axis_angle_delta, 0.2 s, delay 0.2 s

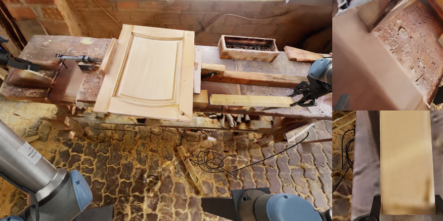R 474 -716 34, 3 38 -93, 100 -8 0, 43. L 663 537 113, 3 -82 -57, -69 -43 59, 88. Camera 76 0 761, 46 -7 -89, -7 -100 4

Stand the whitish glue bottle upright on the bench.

right position: 0.1 0.1 0.5; rotation: 0.09 0.14 -0.99 0.5; gripper: 0.2
left position: -1.3 -2.3 0.2; rotation: 0.14 -0.83 -0.55 13.2
